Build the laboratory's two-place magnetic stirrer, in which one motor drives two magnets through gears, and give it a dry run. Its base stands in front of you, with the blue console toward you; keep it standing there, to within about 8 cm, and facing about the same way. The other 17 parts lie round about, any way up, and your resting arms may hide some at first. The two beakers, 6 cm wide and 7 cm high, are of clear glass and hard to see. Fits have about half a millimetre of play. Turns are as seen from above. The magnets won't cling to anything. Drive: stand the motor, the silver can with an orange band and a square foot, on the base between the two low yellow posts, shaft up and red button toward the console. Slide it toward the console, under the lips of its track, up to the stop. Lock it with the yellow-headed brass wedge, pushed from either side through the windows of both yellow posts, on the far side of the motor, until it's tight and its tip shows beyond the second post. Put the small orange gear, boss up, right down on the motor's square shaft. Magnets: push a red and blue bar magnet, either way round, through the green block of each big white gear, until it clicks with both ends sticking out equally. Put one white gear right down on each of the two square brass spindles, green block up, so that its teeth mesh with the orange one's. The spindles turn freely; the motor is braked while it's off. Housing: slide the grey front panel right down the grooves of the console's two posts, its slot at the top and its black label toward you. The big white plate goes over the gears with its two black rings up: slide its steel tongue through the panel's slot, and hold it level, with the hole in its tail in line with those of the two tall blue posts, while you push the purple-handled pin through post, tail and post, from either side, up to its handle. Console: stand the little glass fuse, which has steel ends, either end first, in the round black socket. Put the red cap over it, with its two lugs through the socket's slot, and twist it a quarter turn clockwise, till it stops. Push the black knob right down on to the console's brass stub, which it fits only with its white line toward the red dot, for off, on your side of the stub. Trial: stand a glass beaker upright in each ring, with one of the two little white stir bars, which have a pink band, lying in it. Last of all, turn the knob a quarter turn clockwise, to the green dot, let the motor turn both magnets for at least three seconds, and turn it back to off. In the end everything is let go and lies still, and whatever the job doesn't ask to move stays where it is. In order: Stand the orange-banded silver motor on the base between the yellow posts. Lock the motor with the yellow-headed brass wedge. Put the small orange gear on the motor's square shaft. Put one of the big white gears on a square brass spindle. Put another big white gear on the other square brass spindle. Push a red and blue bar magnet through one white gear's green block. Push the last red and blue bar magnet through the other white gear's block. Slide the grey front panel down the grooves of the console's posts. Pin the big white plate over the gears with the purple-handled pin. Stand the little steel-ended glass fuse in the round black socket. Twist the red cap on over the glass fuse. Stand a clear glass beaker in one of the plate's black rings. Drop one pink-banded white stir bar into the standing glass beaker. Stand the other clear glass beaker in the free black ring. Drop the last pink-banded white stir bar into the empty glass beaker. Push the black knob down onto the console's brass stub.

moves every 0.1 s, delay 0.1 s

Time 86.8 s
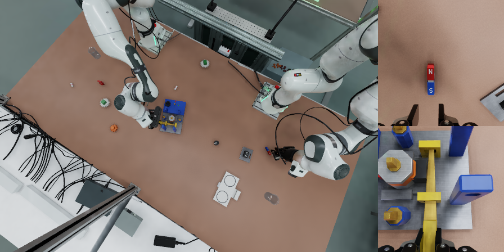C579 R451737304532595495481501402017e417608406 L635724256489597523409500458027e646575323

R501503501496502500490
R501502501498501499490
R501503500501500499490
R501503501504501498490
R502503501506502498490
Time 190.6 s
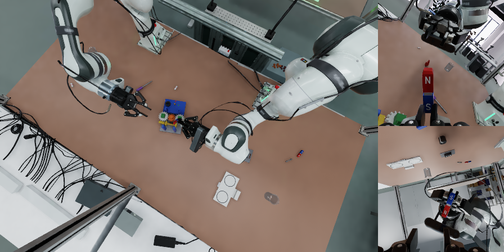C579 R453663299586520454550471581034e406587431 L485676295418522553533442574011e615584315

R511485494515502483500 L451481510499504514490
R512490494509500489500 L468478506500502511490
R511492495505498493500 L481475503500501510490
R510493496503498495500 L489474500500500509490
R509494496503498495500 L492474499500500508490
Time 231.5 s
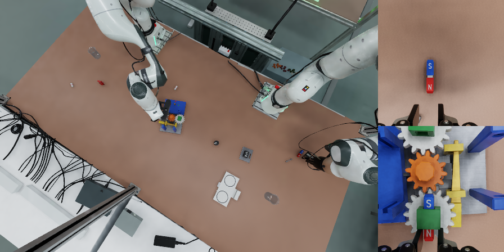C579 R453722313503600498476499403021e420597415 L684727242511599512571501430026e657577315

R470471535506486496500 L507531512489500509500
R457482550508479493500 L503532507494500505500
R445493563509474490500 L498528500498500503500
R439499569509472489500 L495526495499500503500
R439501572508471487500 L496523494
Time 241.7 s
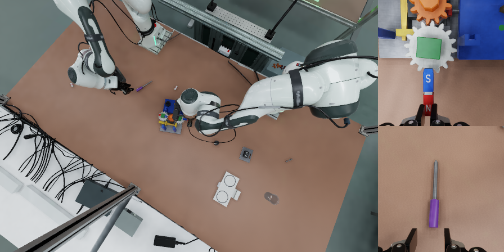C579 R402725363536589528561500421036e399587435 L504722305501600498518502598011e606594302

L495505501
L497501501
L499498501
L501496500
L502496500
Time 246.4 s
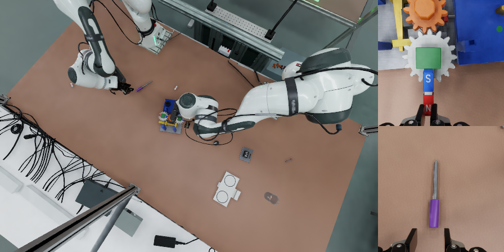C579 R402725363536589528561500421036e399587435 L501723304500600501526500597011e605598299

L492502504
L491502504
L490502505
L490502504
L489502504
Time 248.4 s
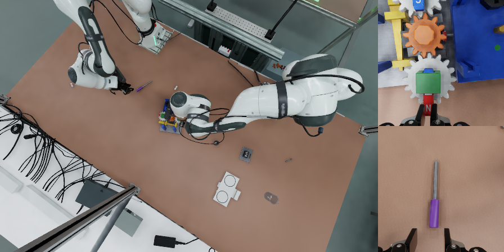C579 R402725363536589528561500421036e399587435 L494723306501600501528498596011e599603298

L490502504499498502490
L491502504499498502490
L491502504499498502490
L492502504
L493502503
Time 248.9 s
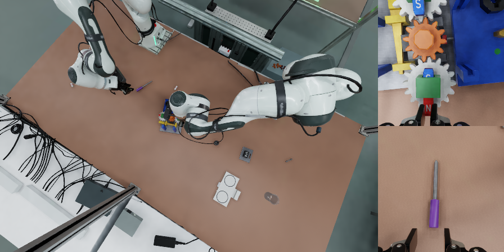C579 R402725363536589528561500421036e399587435 L493723306501600501527499596011e599603299

L497501502
hold
hold
hold
L501501500500500500514
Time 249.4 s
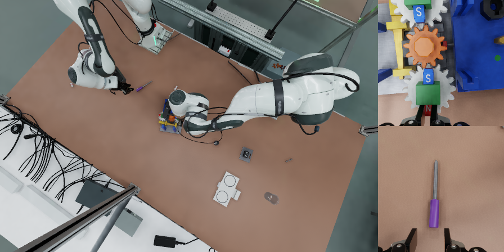C579 R402725363536589528561500421036e399587435 L491723307499600500526500597011e598603300

L501501500500500500510
L501501500500500500510
L502501499
L502500499
L502499498
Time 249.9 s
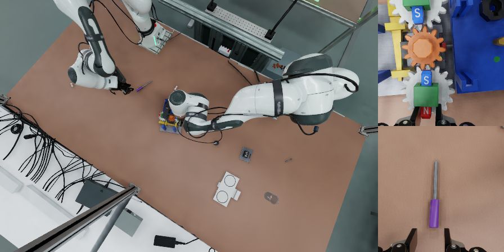C579 R402725363536589528561500421036e399587435 L491724307499600501526500597021e598603300

L502499498
L502499498
L502499498
L502499498
L502499498
L502499498
L502499498
L502499499
L502499499
L502499499
L502499499
L502499499
L502498499
L502498499
L502498500
L502498500
L501498500
L501498500
L501498500
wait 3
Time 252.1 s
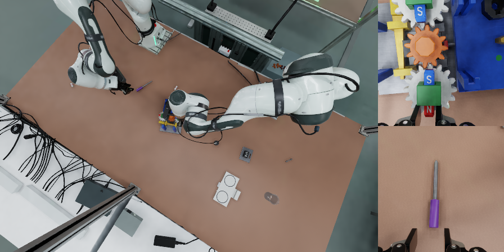C579 R402725363536589528561500421036e399587435 L491724306499600500526500597021e598603300

L501501502
L501501502
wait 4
L500488500
L501476500
L509467496501493500500
L518463493502487500500
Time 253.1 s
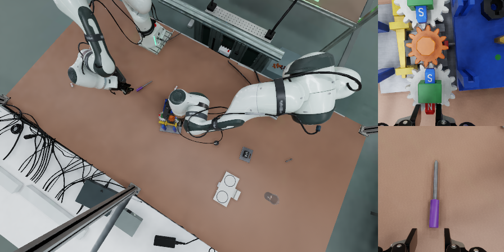C579 R402725363536589528561500421036e399587435 L491721306499600499526501597021e599602300

L536472484504475500500
L552482477505465500500
L563491472505458500500
L567496469505454501500
L568497470504452501500
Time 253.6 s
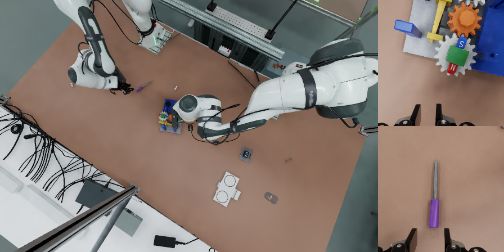C579 R402725363536589528561500421036e399587435 L505713298500600503488497599021e611591303

L567496470504451501500
L565495471503451501540
L563493470503452501540
L562493469503452501540
L560492468503452501540
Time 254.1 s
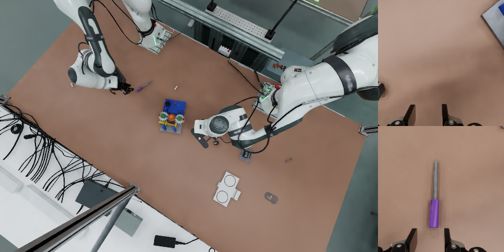C579 R402725363536589528561500421036e399587435 L531714285497599510431491571041e625581313

L559492467502452501528
L559492466502452501516
L558491465502452501500
L557491464503452500500
L556491464503452500500
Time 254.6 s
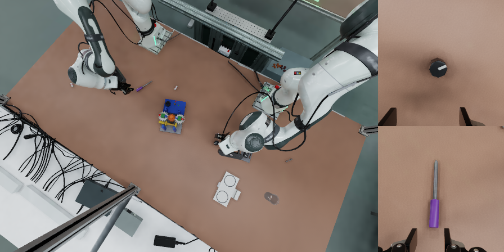C579 R402725363536589528561500421036e399587435 L557714273492599513402490515075e632576326

L555491464504452501500
L554491466505452501500
L554491466506453502500
L553491466507453502500
L553491466508453502500
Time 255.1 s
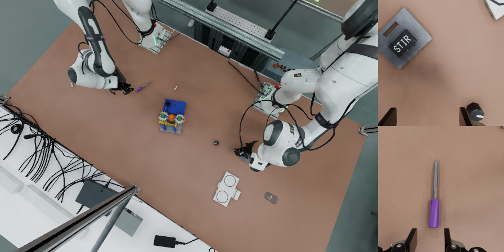C579 R402725363536589528561500421036e399587435 L582714259486598512413493452075e635575332

L550494468508454502500
L547497469508456503500
L532503476506465503500
L519509482505474503500
L503508488503485503500
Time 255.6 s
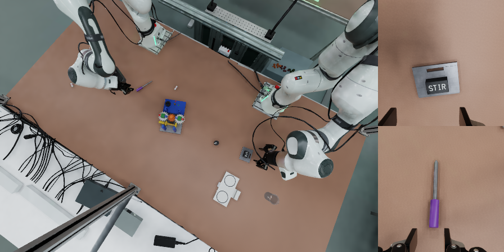C579 R402725363536589528561500421036e399587435 L604715249480597511452500412075e638574330

L493507490502493504500
L488504491501497504500
L488503491500498504500
L488502490500499504500
L489501490500499504500
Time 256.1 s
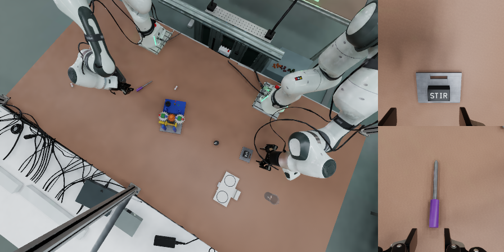C579 R402725363536589528561500421036e399587435 L606716248479597511461502408075e639574329

L489501491500500503500
L491501493
L493500495
L496500497
hold
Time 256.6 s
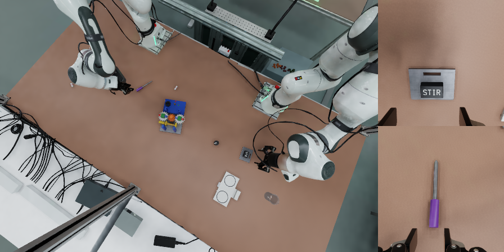C579 R402725363536589528561500421036e399587435 L603717246477597511462501407075e639575326

hold
L502499501
L502499502
L501499502
L501499502
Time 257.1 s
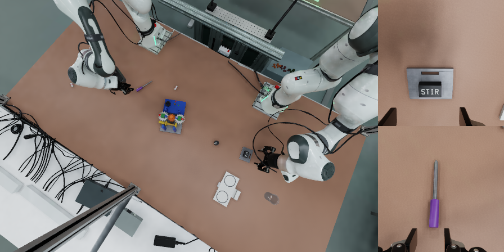C579 R402725363536589528561500421036e399587435 L603717246476597511461501408075e640575325

L501499502
L502499502
L502499502
L502499502
L502499502
L502499502
L502499501
L501498501
L501498501
L501498500
L501506501503500507500
L501514501506500514500
L503525502510500522500
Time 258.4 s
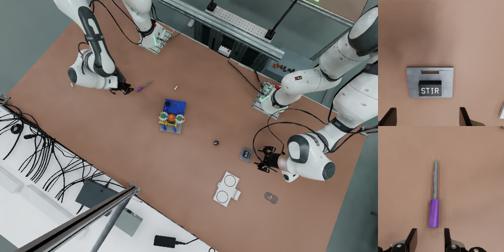C579 R402725363536589528561500421036e399587435 L603717246473596511461499408075e640575324

L503536501513500527500
L500544499515500529500
L497547495516500531500
L489545493514500525500
L483543493511500520500
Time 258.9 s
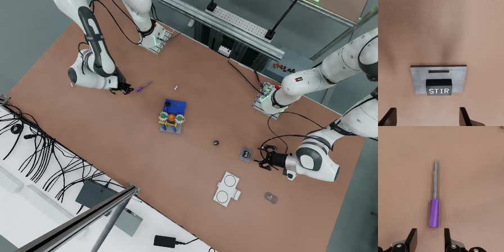C579 R402725363536589528561500421036e399587435 L605726250445581522461498408075e646578310

L478537495508500513500
L475530499505500508500
L479521499504500505500
L482516499502500503500
L485513498
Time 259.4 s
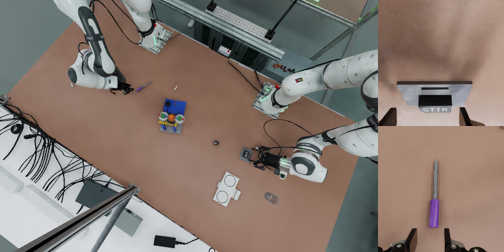C579 R402725363536589528561500421036e399587435 L601736250435571527461500408075e652586293

L487513498
L490512498
L492512499
L493511499
L493511499
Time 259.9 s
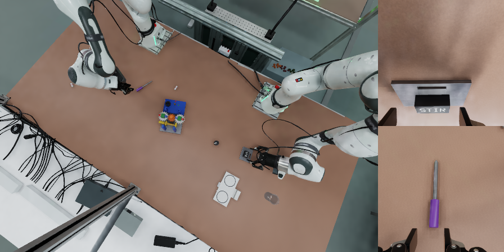C579 R402725363536589528561500421036e399587435 L599737250435571526461499408075e651587292

L493511498
L493511498
L493510498
L495508498
L497504498
hold
L501498499
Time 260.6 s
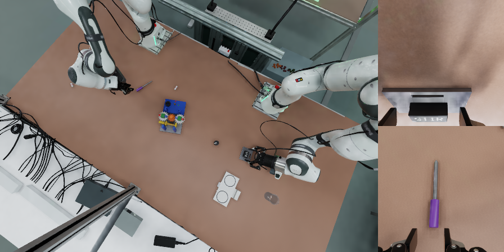C579 R402725363536589528561500421036e399587435 L597740250434570528461500408075e652590288

L502497500
L502497501
L501497502
L501497502
L501497502
